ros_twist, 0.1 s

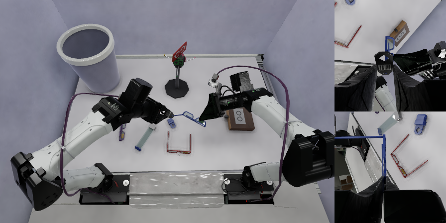R 236 -104 182, 7 87 -50, 46 -47 -76, 3. L 229 49 234, 46 -47 -75, 65 -40 65, 25. Camera -112 42 851, 49 0 -87, -1 -100 0

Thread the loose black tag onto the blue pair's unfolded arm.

right_twist: {linear: {x: 0.000, y: 0.000, z: 0.000}, angular: {x: 0.00, y: 0.00, z: 0.00}}
right_gripper: {position: 0.000}
left_twist: {linear: {x: 0.004, y: -0.005, z: -0.005}, angular: {x: 0.00, y: 0.00, z: 0.00}}
left_gripper: {position: 0.000}
